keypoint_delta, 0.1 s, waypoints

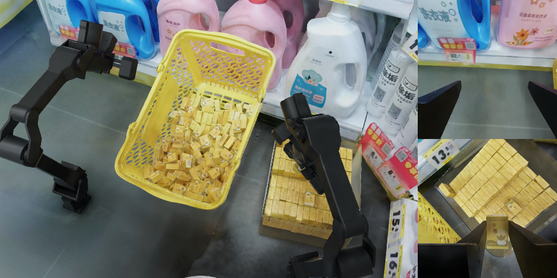R 237 800 569, 20 91 36, 54 20 -82, 24. L -276 787 933, 28 65 71, 93 0 -36, 86. Camera 1064, 0 78 63, 100 0 0

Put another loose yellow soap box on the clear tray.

R558562516547513445501504438 L500500500
